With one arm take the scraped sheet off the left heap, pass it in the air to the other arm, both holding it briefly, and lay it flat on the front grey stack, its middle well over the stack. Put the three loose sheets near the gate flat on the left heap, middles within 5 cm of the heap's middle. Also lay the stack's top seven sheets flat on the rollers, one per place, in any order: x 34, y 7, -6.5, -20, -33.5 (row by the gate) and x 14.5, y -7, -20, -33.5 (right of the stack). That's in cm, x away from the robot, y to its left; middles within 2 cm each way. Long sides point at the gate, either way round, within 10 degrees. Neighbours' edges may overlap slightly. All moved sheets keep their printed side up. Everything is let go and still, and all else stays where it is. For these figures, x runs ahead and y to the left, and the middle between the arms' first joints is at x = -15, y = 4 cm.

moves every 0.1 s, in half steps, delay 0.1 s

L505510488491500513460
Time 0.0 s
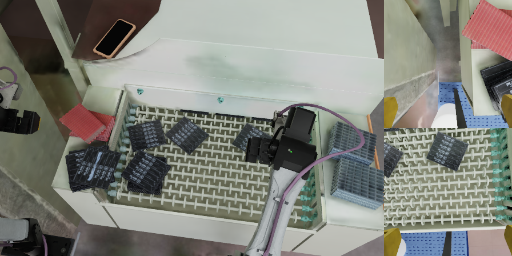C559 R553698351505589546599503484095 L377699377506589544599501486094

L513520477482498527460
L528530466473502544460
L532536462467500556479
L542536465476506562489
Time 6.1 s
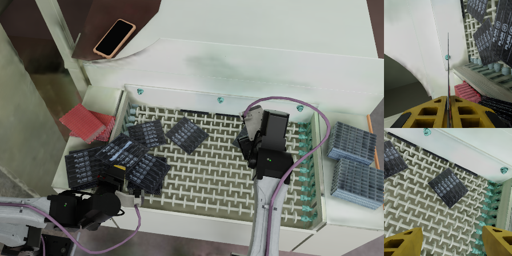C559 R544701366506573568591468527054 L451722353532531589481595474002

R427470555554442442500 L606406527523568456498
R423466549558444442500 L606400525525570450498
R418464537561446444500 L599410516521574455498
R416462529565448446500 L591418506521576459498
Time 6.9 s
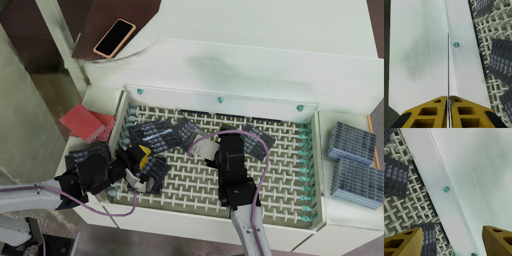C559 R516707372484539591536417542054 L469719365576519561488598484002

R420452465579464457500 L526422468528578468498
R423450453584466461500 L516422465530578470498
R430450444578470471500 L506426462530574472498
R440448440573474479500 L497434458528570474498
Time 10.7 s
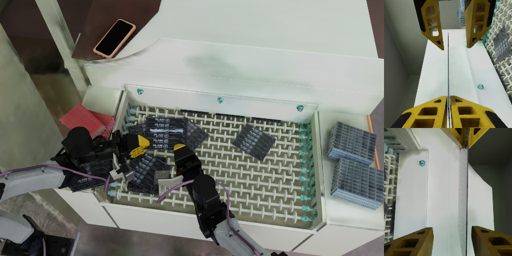C559 R488714365457504590497400503015 L469712366598503520497600499002

R496484506502500502485
R498492504
hold
L502506498
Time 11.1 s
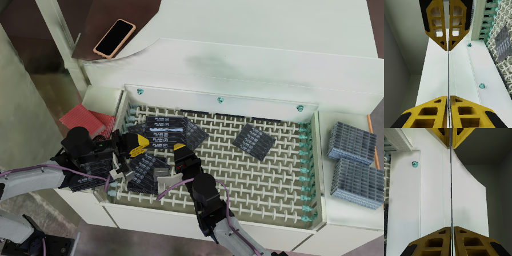C559 R488712366457502590499400501002 L469711367598501520499600500002

L502506498
L502506498
L502506500
L502506500
L500506500
R500504500 L500506500
L500506500
L502506500
R500504500 L502506500
L500506500
L500506500
L500506500
L500506500
L500506500
L500506500
L502504500
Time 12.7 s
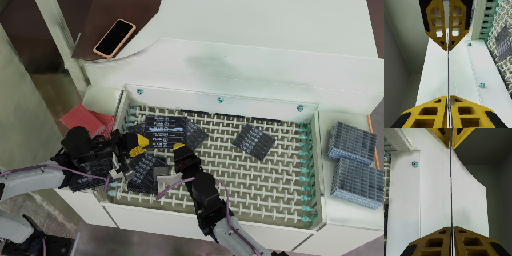C559 R488712366457502590499400502002 L469711367598502520499600499002

L502504500
L500504500
L500504500
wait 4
R500502500500500500507 L500508496496502502528
L499512492492504503528
R504500502500502502500 L458528495470498506519
R510492501501506508500 L414540495450492509500
R549494519499524512500 L392530537430470506500
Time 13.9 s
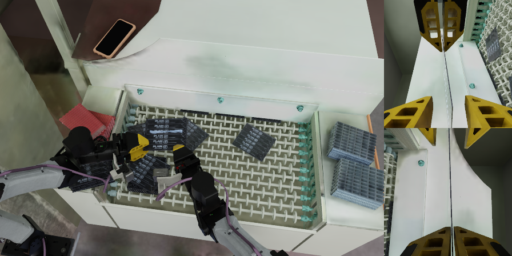C559 R488715366457506590495400504002 L466717367597509521493599491029

R588498536495544514500 L397508575422448503500
R638498553491564517500 L419496589420442499500
R664496562491576519500 L430492593422440499500
R680492557493582520500 L425486583426438497500
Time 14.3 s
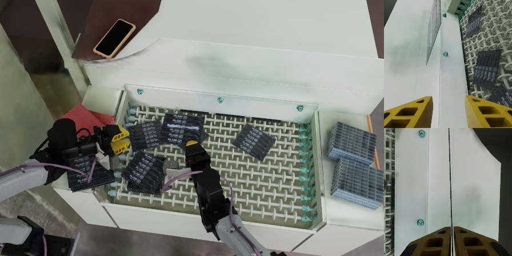C559 R502717372477510597496400509003 L451720378589524538495589455029

R683490548495584522500 L418484573430438496500
R684492528497582522500 L410488562430436494500
R685492514499582522500 L405486552431434492500
R684492494501582522500 L400484538433434492500
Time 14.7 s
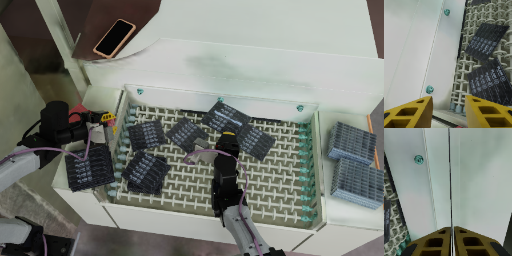C559 R531718380519516597504401515003 L439719390575541552513568428029

R683494482501582522500 L398484529437432492500
R680496463503582522500 L393482515439430490500
R675498451503582520500 L390484505439428490500
R668500431505582520500 L389482491441426490500
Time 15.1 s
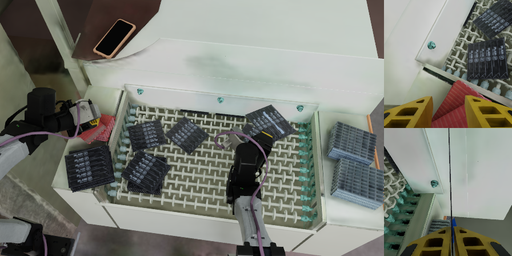C559 R561719377556522580516403515003 L423716395557558559539544419029

R663502419505584518500 L389478483445424489500
R654502404507584518500 L390480469447424489500
R645504393509586515500 L389480457447422491500
R635500383511584513500 L390478445449422491500
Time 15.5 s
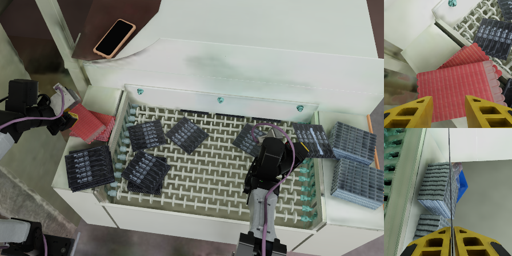C559 R588721365582529549528404510003 L406713393537573558568521430029

R627496378515582511500 L394476435451420493500
R612486395520570505500 L399476422451422493500
R599480414526560498500 L406476412454424495500
R565492454526538494500 L418474415460432497500
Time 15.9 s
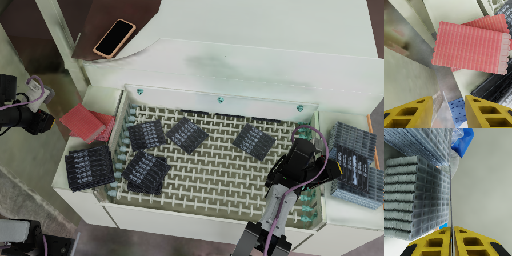C559 R609721347593533514534406497003 L390708384519585549590505457029

R539504485525520490500 L431472422468442496500
R516518499520508493500 L447470453484458497500
R504530502516504495500 L459470483496470498500
R498530496510504497500 L476474508508484499500
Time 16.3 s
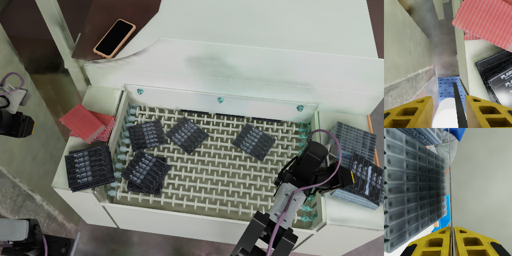C559 R615725343594532505533406491003 L379702374507592538598500482029

R496522496508504499500 L488476525514492499500
R497514492508506499514 L494482524514496499500
R497516488506508502500 L493482522514496499500
R485518481504514502508 L493482522514496499500
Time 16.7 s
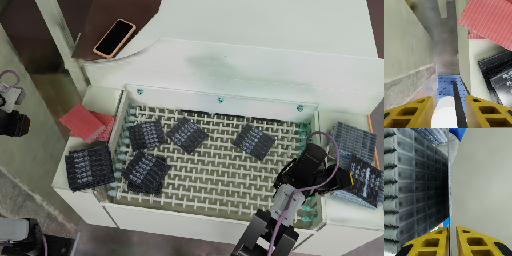C559 R615726343595532505533406491016 L378702374507592538599500483029

R474520476502518504500 L493482520514496499500
R451518487496514506500 L495482520514496499500
R430516506493506508500 L495482520514496499500
R429504525489488517500 L497484518514496499500
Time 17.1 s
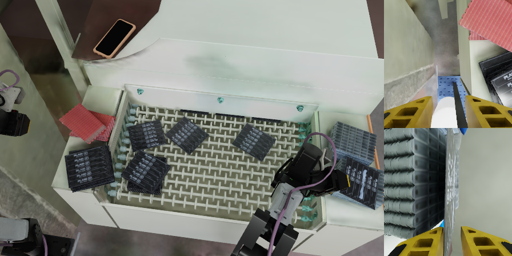C559 R611730342593536501536407494016 L378701375507592540599500484029

R440488532489476523500 L499488512510498499500
R432484540490464531500 L500492506506498500500
R411492554490452539500 L500494500
R391522579491440543524 L500496498
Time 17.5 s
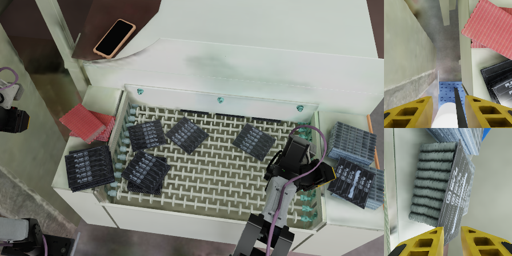C559 R602729349588547510546412508016 L377700377506590544599501485029

R384550592491436545524 L502496496
R378580594487434545512 L500496496
R376598596483432545500 L500498496
R375608590479434545500
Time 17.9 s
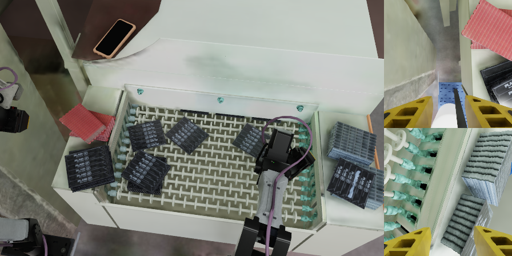C559 R585735363569564533556423531039 L377699377506589544599501485029

R375606586477436546500
R379598582479444541500
R383594580478452537500
R394582573482464529500
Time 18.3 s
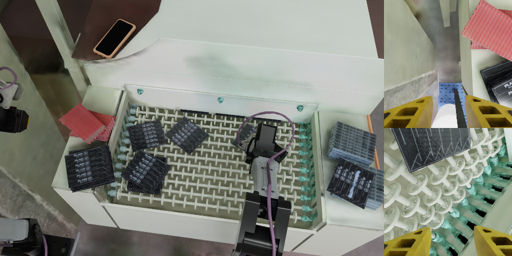C559 R565755378540583540555444562039 L377699377506589545599501485029

R408572564483474523500
R431550550489484515500
R451536541495490508500
R469520522496496504500
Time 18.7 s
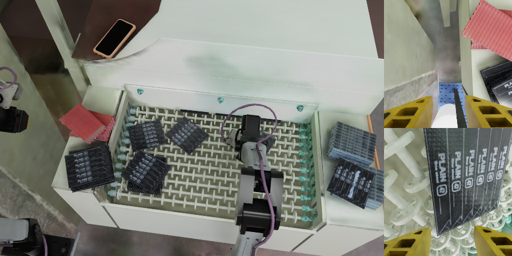C559 R555763387529588538550452572039 L377699377506589545599501485029

R480514507
R488508501
R490506499
R490506499
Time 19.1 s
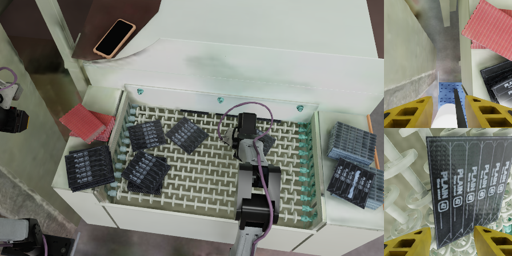C559 R553765389528588538549453573039 L377699377506589544599501485029

R490508499
R492508497
R494508496
R496504496
R498502498
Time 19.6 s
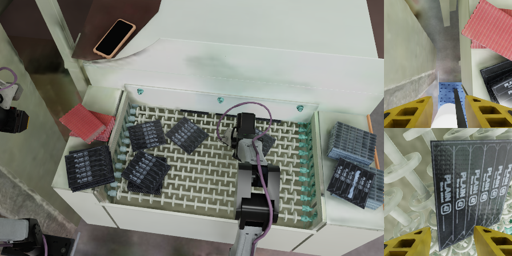C559 R552765389528589537549454574039 L377699377506589544599501485029

hold
hold
hold
hold
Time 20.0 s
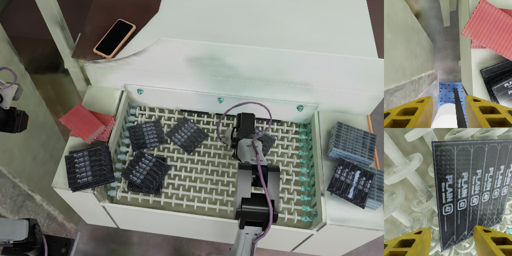C559 R552765389527589537550454573039 L377699377506589544599501485029

R502510500498500502500
R504518500496500504500
R506522502496500504500
R508516501
R506506504
